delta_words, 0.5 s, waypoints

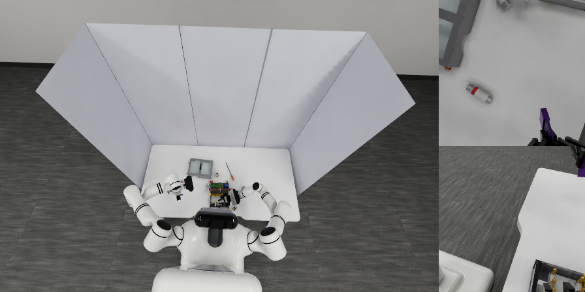R 28 1409 355, -71 69 -9, -26 -15 95, 20. L -265 1351 383, -11 99 7, 28 10 -96, 3. Camera 1504, 1 87 50, 100 -1 0

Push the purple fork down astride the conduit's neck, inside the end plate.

R left 56 up 3 near 2 tipnear 1 ccw 3 close 1 L right 36 up 28 near 38 tipaway 12 cw 3 tipright 35 close 3
